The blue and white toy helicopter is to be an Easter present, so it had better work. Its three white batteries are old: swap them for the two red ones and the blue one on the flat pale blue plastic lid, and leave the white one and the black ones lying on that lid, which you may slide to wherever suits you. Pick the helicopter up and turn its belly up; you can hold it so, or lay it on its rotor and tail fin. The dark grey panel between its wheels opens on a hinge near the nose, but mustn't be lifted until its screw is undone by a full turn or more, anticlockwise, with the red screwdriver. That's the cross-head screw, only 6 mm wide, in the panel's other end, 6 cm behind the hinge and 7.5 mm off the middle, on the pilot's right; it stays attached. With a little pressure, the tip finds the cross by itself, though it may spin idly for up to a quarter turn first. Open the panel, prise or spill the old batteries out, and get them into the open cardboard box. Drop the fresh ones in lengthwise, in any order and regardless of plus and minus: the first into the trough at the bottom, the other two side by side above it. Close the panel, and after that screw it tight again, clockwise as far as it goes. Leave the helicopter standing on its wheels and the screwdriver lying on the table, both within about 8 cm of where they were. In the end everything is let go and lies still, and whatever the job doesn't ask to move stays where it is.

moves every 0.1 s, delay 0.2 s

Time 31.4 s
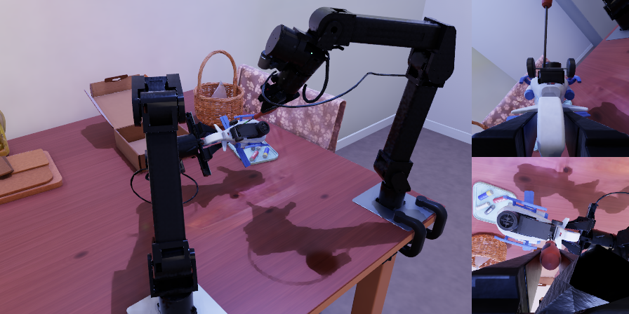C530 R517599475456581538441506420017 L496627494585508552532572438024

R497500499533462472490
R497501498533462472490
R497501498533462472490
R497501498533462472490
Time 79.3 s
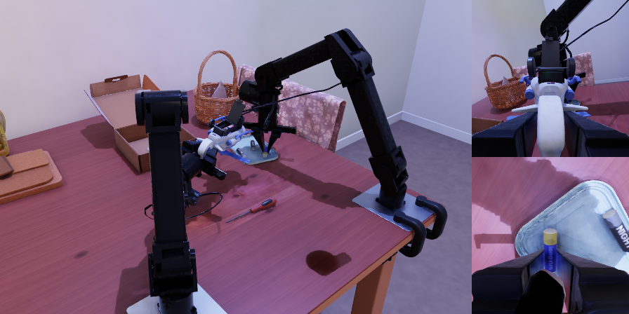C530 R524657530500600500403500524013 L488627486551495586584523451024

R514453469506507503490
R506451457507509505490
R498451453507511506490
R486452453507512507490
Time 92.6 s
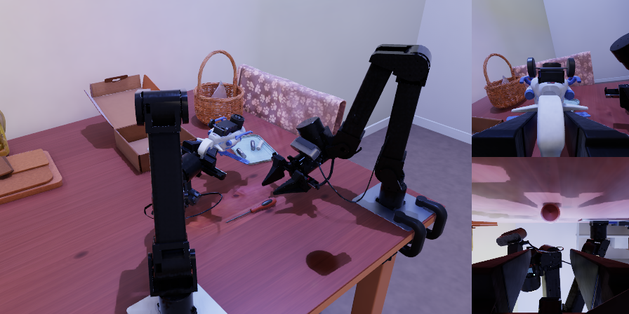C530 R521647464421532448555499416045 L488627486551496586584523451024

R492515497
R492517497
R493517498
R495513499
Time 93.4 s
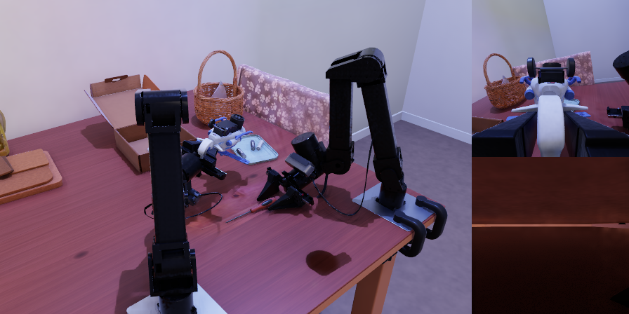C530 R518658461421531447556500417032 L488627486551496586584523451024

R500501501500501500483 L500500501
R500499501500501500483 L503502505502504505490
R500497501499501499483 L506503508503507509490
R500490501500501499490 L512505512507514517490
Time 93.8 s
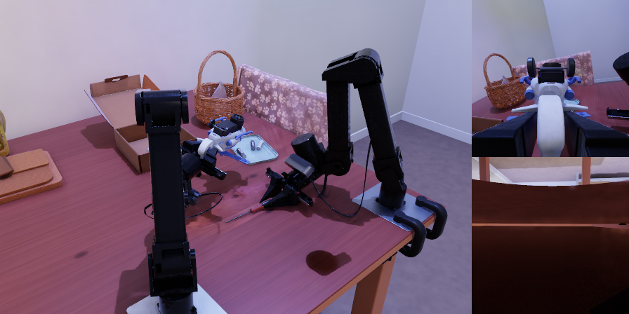C530 R517658461421531447556500417017 L488627486552496585583524451024

R500484501501501500490 L515506515510520523490
R504475500508500504490 L516503513515525525490
R509470499514500507490 L516501510517527525490
R517468498526498514490 L512499505516524520490
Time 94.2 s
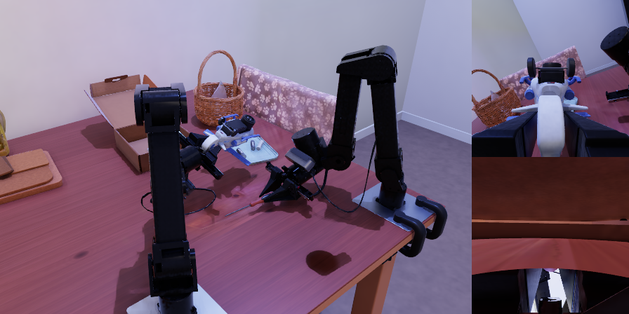C530 R517652462420530448556503417017 L492627492567500574566546441024

R523470497535497519490 L508498501514520514490
R523477497538497519490 L504501498508513508490
R522483498537498518490 L502501498504508504490
R516491500527499513490 L501502498501504501490
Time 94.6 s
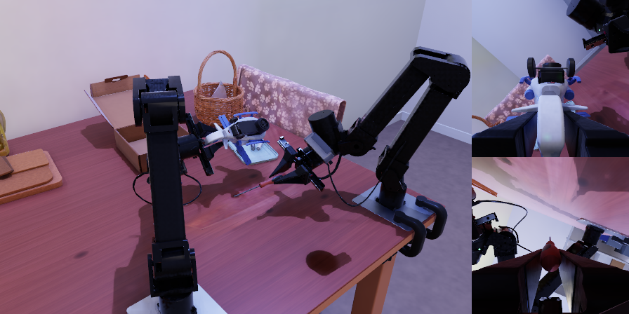C530 R523637460415528455553543427017 L496626495584505555536570439024

R511495501519499508490
R505498501510500504490
R502500501504501501490
hold
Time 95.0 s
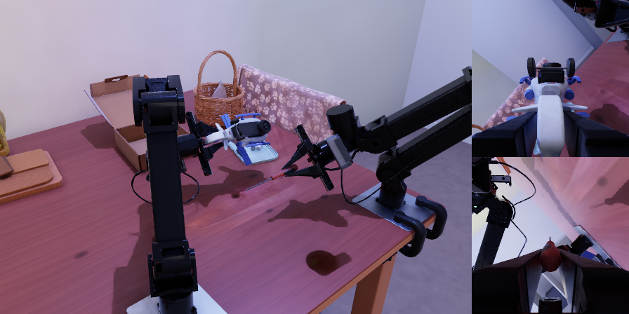C530 R529632460412526461545572447017 L496626494586505551532572439024

hold
hold
hold
hold
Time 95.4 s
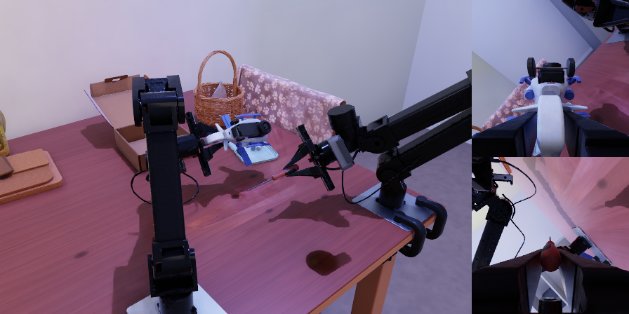C530 R529633460411527462544574449017 L496626494586505550531572439024

hold
hold
R495498502506501500490
R491496504512501500490
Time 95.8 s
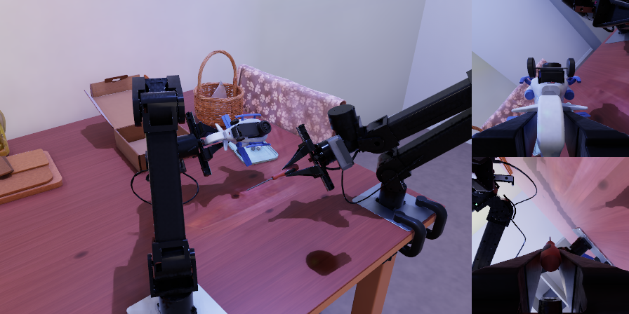C530 R529632460411527463544574449017 L496626494586505550531572438024

R483490508527502499490
R478488510539502498490
R479483512552500496490
R483482514560498493490
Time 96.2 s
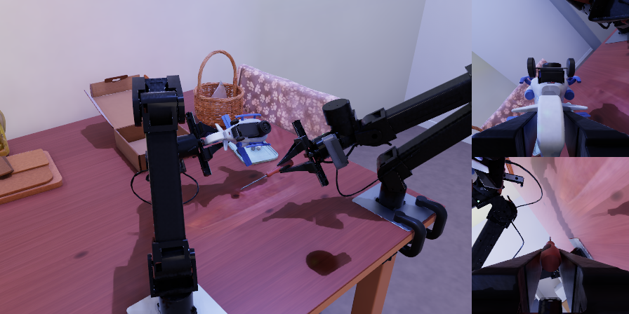C530 R525629461411534470543583466017 L496626494586505550531572438024

R491477513564494490490
R497475512565492487490
R504469511565489485490
R508464511564488484490
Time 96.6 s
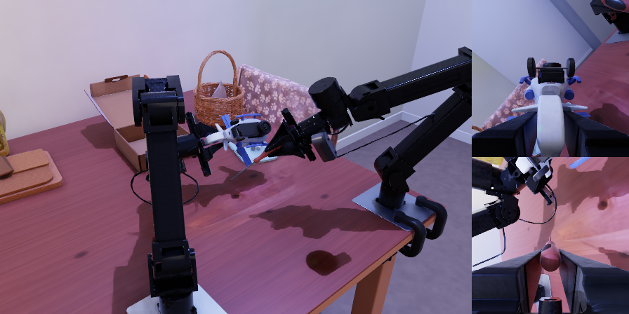C530 R518619465415552499549581531017 L496626494586505550531572438024

R513458511563487483490
R515455511563487483490
R514459511555489484490
R512464511547492486490
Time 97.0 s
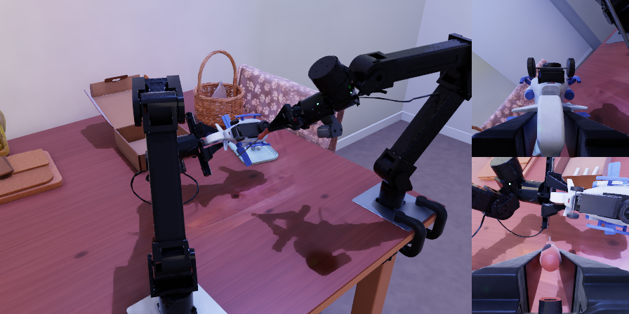C530 R521603466422555529549525584017 L496626494586505550531572438024

R508477509532495489490
R504486507520497493490
R502495504510498496490
R501497503506499498490
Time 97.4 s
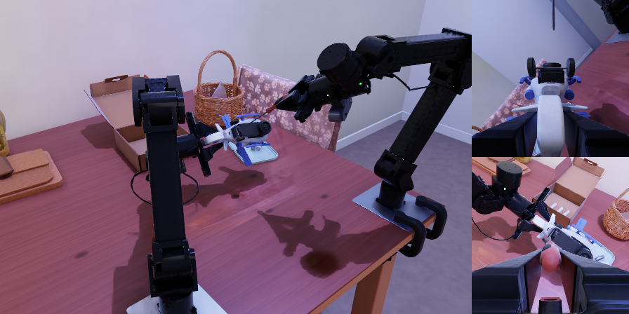C530 R524591469425546547540475588017 L496626494586505550531572438024

R501498502503500499490
R500499502
hold
hold
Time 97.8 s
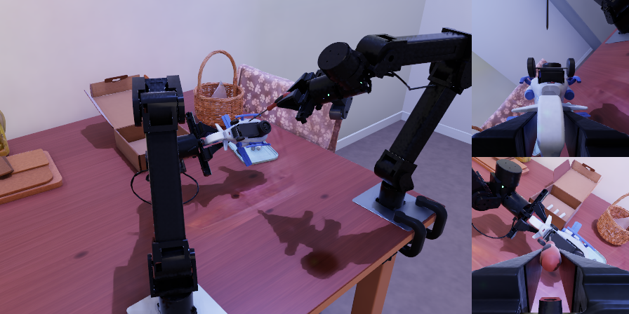C530 R524590469425545549538469587017 L496626494586505550531572438024

hold
hold
hold
hold
hold
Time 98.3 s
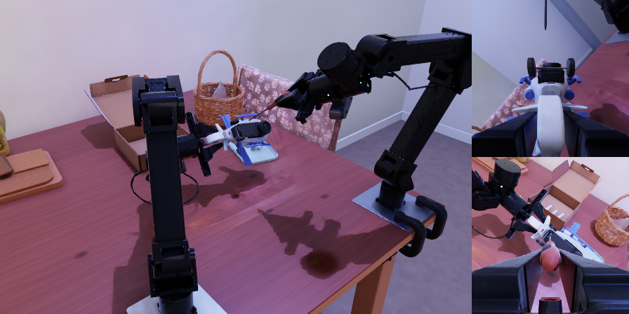C530 R524590470426545549538468587017 L496626494586505550531572438024

R498502501
R495505502
R489510503
R484514503
R485513503
R488510504
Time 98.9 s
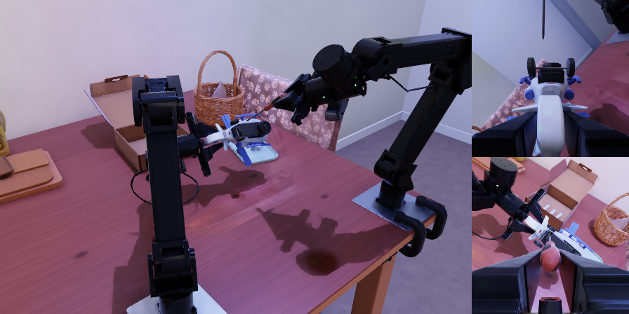C530 R521593472427545551539467586017 L496626494586505550531572438024

R493506503
R496504501
R498502499
R499502498
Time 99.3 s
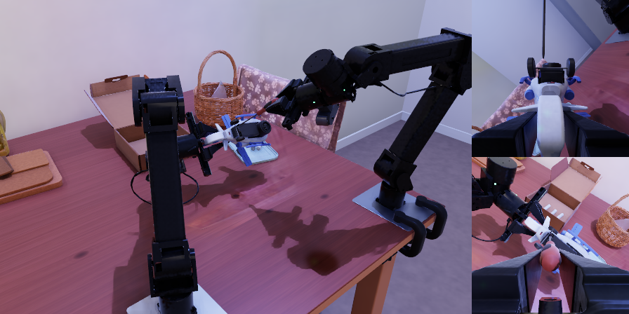C530 R518595473426545551539467586017 L496626494586505550531572438024

R499502498
R499502498
R499501498
hold
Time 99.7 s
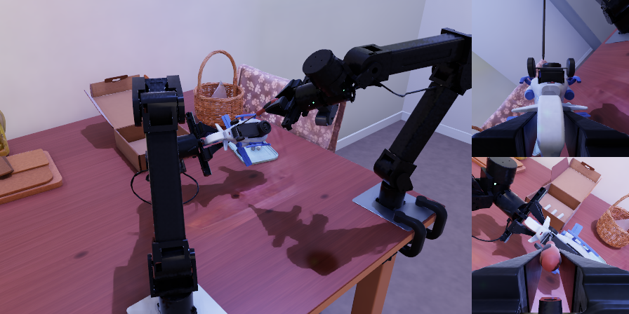C530 R518596473426545550539467586017 L496626494586505550531572438024

hold
hold
R500501501
R500501502
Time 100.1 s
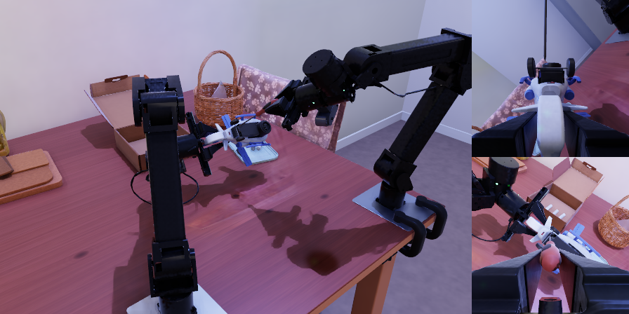C530 R518596473426545550538468587017 L496626494586505550531572438024

R500502502
R500502503
R500502504
R500501504
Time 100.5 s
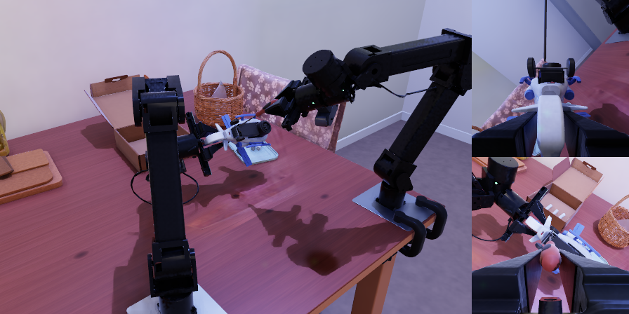C530 R518597474426545550538468587017 L496626494586505550531572438024

R498502503
R497503502
R498503502
R498502501
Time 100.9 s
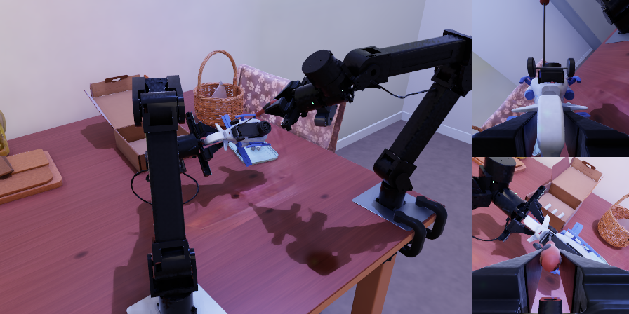C530 R518597475426545550539468587017 L496626494586505550531572438024

hold
hold
hold
hold
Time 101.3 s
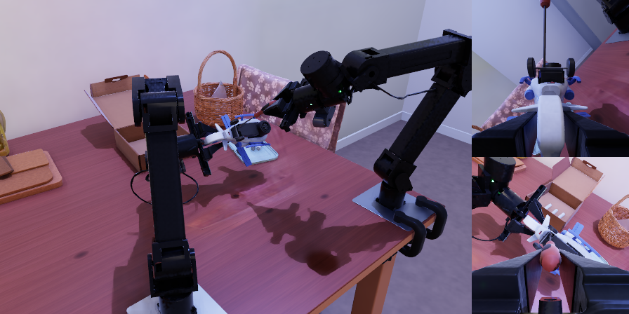C530 R517598475426545550538468587017 L496626494586505551532572438024

R499501501498503501490
R499501501496505503490
R500501500486515511490
R500501500478524518490 L502499499
R500501500472531523490 L502499499
R501501500469533526490 L501499499
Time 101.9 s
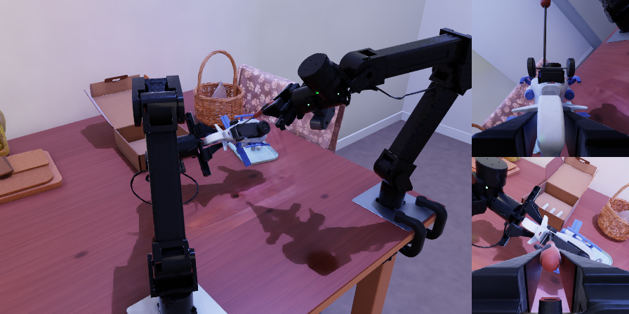C530 R517598476428544554550479584017 L496627494586506551532572438024

R501501500468534527490 L501499499
R501501499468534528490 L501499499
R501502499467534528490 L502499499
R501502499467534529490 L502499499
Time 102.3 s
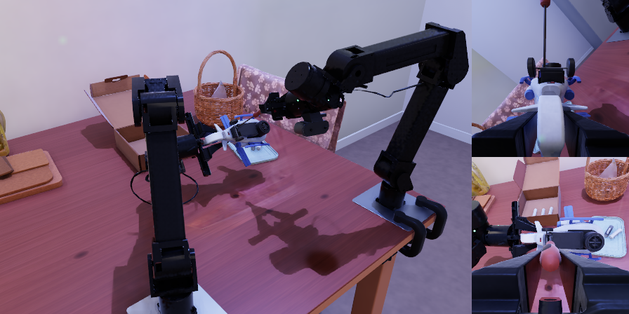C530 R517598476441546567581530551017 L495626494586506551532572438024

R501502499466536530490 L502499499
R500502499464537531490 L502499499
R500502499463539532490 L502500499
R500502498462540533490 L502500499
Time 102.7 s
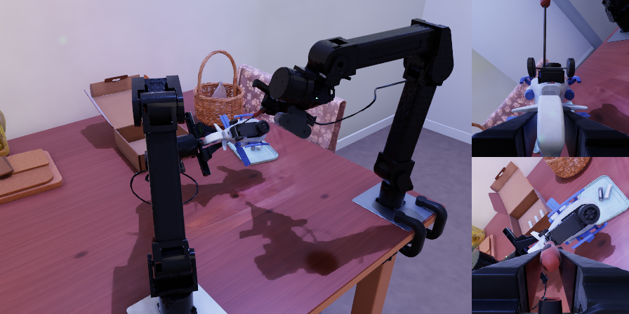C530 R517598476454554570575567497017 L495626495586506551532572439024

R499503497463540533490 L501500499
R498502497463541533490 L501500499
R498502498463541533490
R497502498463541533490
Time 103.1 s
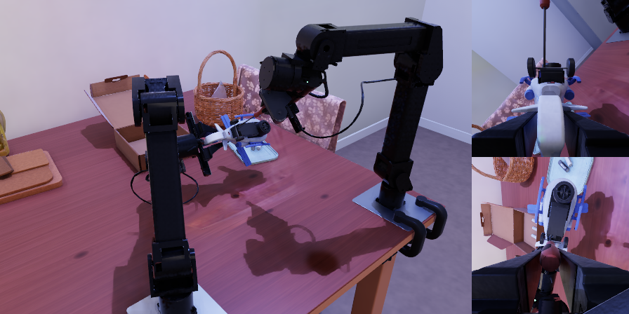C530 R518599476463567564537574444017 L496626494586505551532572438024

R497501498463541532490
R496501497463540532490
R496501498464540531490
R495501499465540531490
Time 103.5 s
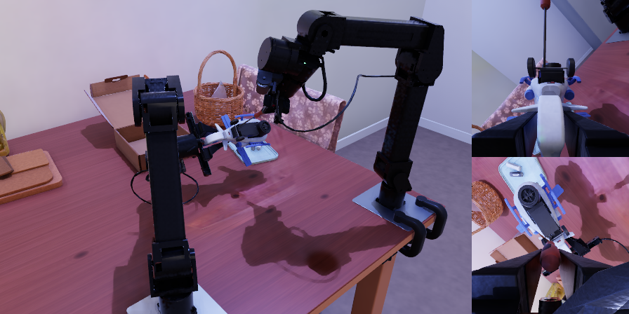C530 R518599475463579549476543413017 L496626494586505551532572438024

R495500499473531524490
R495500499480523518490
R495500499489513510490
R495500500495506505490
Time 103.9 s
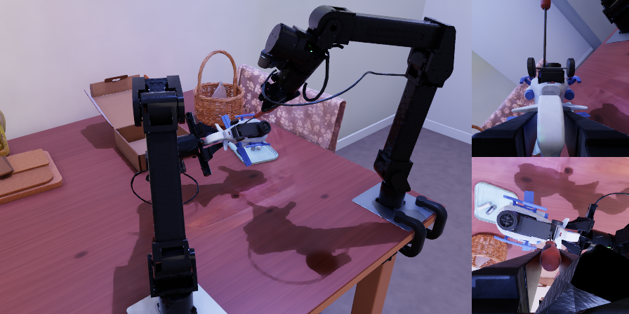C530 R518599475454582535432493427017 L496626494586505551532572438024

R496500500498503502490
R496500500
R496500500
R497500500
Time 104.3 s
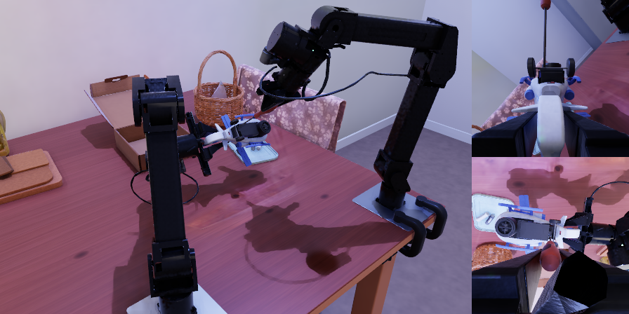C530 R517599475453582534429488431017 L496626494586505551532572438024

R497500500
R498500500
R498499500
R498499500
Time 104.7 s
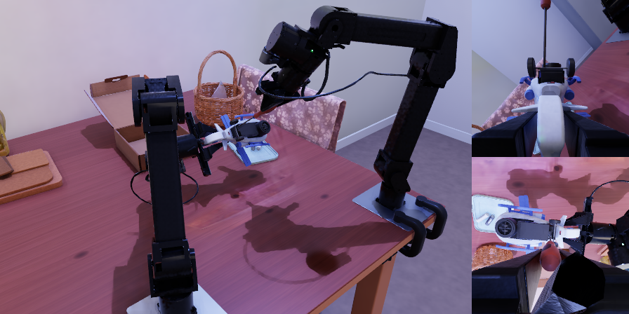C530 R517599475453582534428487432017 L496626494586505551532572438024

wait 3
R499499500503497499490
R499499500506494496490
R501497498510489493490
R503495497512487491490
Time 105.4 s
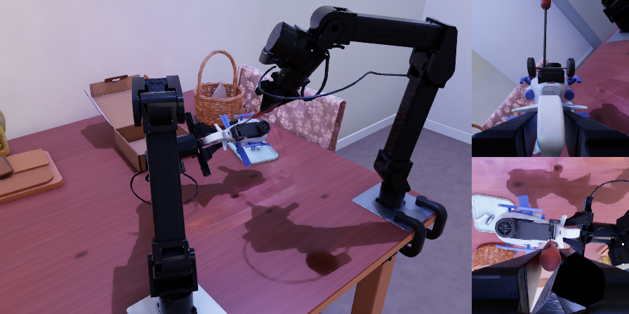C530 R517599475454582535429490430017 L496626494586505551532572439024

R505494495508490493490
R507492494505494497490
R507491494505493497490 L498500502
R507490495507491495490 L495501504499497500490
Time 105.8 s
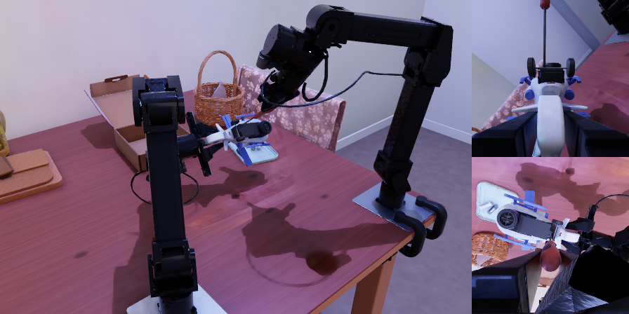C530 R518598474457582538436503423017 L497626494587505549530573438024

R507491496518480486490 L494502505499496500490
R508494497527470477490 L495503505499496500490
R512498500536463469490 L495502504499497500490
R514497502540460466490 L496502502
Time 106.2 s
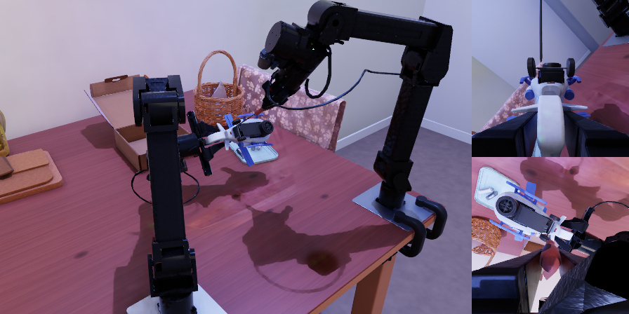C530 R517595471458580543457524413017 L497626494587505549530573439024

R513495502541458465490 L497501501
R512495503541458464490
R511495503541458464490
R511496503542458464490
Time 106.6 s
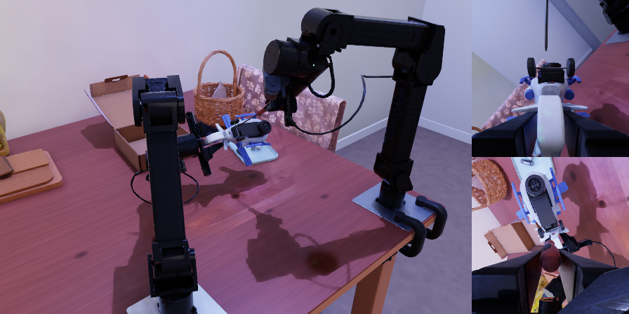C530 R519595470461572557510565425017 L496626494586505550531572438024

R510494503541458465490
R509493502540459466490
R508493502538461468490
R507494501537462469490
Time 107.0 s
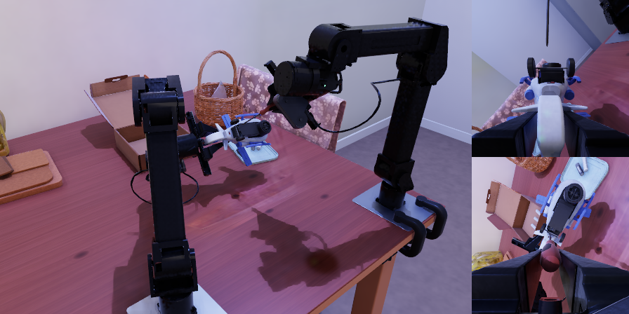C530 R521594470453556568570571490017 L496626494586505550531572438024

R506494501536464470490
R506495501535466471490
R506496501534467471490
R506497500533467472490
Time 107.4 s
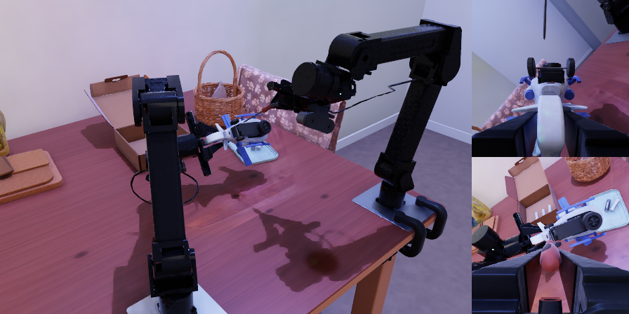C530 R522592470441547565580542542017 L496626494586505550531572438024

R506498499532467472490
R505499499532467471490
R505500500527473476490
R505501500521479481490
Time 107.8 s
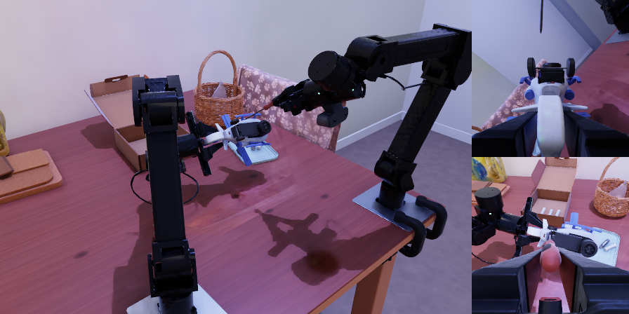C530 R523590470428543555557491582017 L496626494586505550531572438024

R505503500513488488490
R505504500507495493490
R505505501503498495490
R505504501502499496490
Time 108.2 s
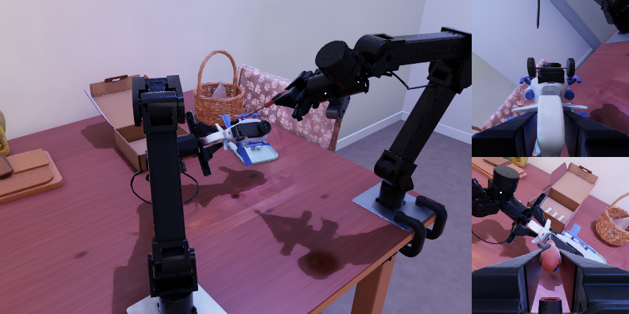C530 R523589469425544550540471587017 L496626494586505550531572438024

R506503502502499496490
R506503502502499496490
R504503501502499497490
R502502500
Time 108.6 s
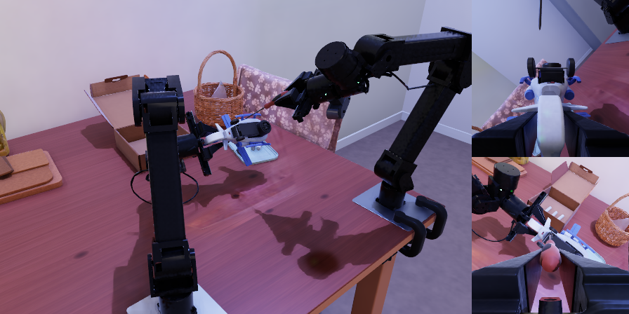C530 R523590470426544550540469586017 L496626494586505550531572438024

hold
hold
hold
hold
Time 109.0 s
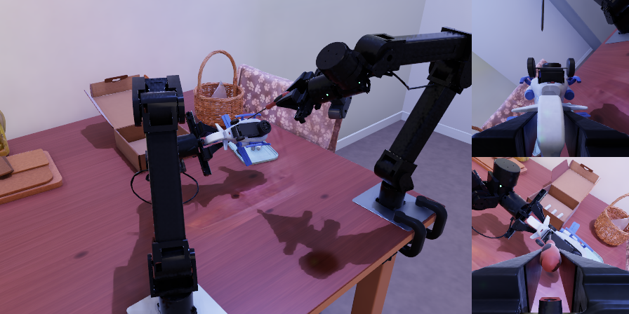C530 R524590470426545550538467586017 L496626494586505550531572438024

hold
R498502501
R495504502
R489508504499501499490
R485511505
R486511505
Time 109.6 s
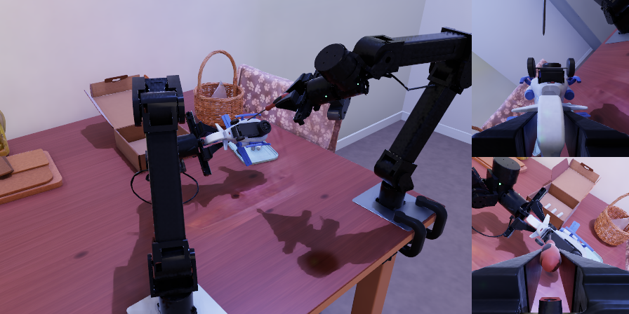C530 R522592471427546550539467586017 L496626494586505550531572438024

R489509505499500500490
R493504504
R496502503
R498500502
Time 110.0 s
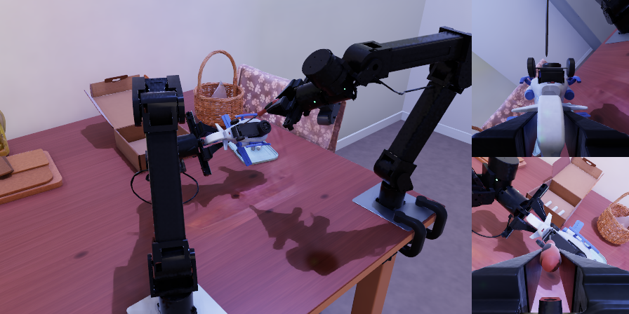C530 R519596473428547551538467586017 L496626494586505550531572438024

hold
hold
hold
R499500501
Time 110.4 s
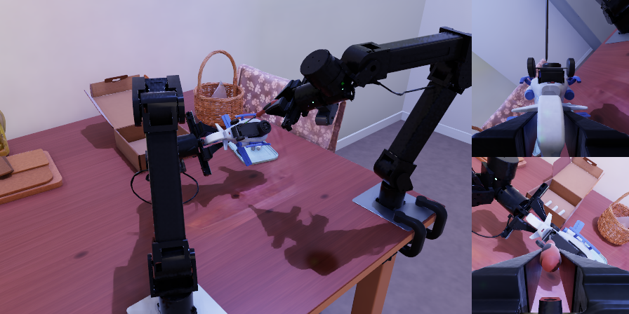C530 R518596473428547550538467586017 L496626494586505550531572438024

R500500502
R500501503
R500502503
R499502504
R499502504
